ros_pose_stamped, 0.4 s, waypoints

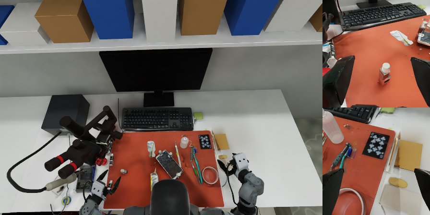R 241 -274 147, 73 34 -59, 36 -93 -8, 82. L 157 278 127, 86 -41 -30, -42 -91 1, 68. Camera 74 25 978, 47 3 -88, 2 -100 -2
right_pose: {position: {x: 0.2408, y: -0.2745, z: 0.1472}, orientation: {x: -0.881, y: -0.147, z: -0.434, w: 0.120}}
right_gripper: {position: 0.0818}
left_pose: {position: {x: 0.1571, y: 0.2777, z: 0.1269}, orientation: {x: 0.787, y: -0.173, z: 0.578, w: 0.132}}
left_gripper: {position: 0.0680}

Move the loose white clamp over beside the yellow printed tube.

left_pose: {position: {x: 0.1673, y: 0.2677, z: 0.0757}, orientation: {x: 0.770, y: -0.302, z: 0.521, w: 0.209}}
left_gripper: {position: 0.0495}
